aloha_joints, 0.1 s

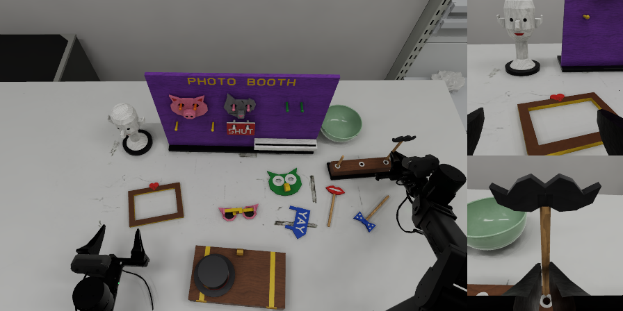R joints -26 102 57 19 -33 -14, 468 -446 92, 93 12 -34, 12 -99 -1, 6. L joints -1 1 0 -3 1 0, 241 299 99, 99 -4 -11, -4 -100 2, 88. Camera 5 0 908, 49 1 -87, 1 -100 -1
[-0.010, 0.021, -0.001, -0.052, 0.020, -0.002, 1.00, -0.457, 1.780, 0.998, 0.329, -0.575, -0.250, 0.07]

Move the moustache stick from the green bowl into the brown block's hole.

[-0.010, 0.021, -0.001, -0.052, 0.020, -0.002, 1.00, -0.454, 1.765, 0.970, 0.343, -0.547, -0.239, 0.00]
